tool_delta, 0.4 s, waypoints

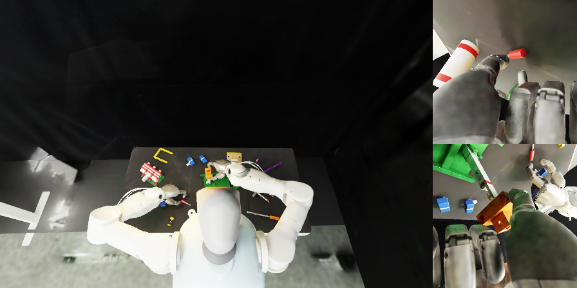R -12 1202 553, -49 87 -7, 14 0 -99, 62, tips -44 -60 206, -42 -134 205, -18 -76 102, 2 -78 94, 20 -85 82. L -199 1327 429, 35 92 -16, 42 0 91, 26, tips -45 83 195, -45 117 196, -20 77 100, 0 79 94, 18 86 83. Camera 1366, 1 84 54, 100 -1 0

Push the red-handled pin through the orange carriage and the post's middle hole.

R500500500500500500456 L506501527500500500501
